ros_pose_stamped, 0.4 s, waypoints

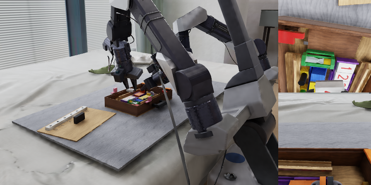R 381 -26 63, 79 -4 -61, -5 -100 0, 16. L 360 105 106, 5 -39 -92, 99 13 0, 29. Camera -256 941 436, 54 -78 -32, -82 -57 0
right_pose: {position: {x: 0.3806, y: -0.0262, z: 0.0626}, orientation: {x: 0.896, y: -0.023, z: 0.444, w: 0.012}}
right_gripper: {position: 0.0156}
left_pose: {position: {x: 0.3597, y: 0.1047, z: 0.1063}, orientation: {x: 0.648, y: 0.735, z: -0.132, w: 0.150}}
left_gripper: {position: 0.0288}

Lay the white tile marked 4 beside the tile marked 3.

right_pose: {position: {x: 0.3808, y: -0.0261, z: 0.0629}, orientation: {x: 0.896, y: -0.024, z: 0.444, w: 0.012}}
right_gripper: {position: 0.0000}
left_pose: {position: {x: 0.3789, y: 0.0578, z: 0.1031}, orientation: {x: 0.685, y: 0.701, z: -0.138, w: 0.143}}
left_gripper: {position: 0.0002}
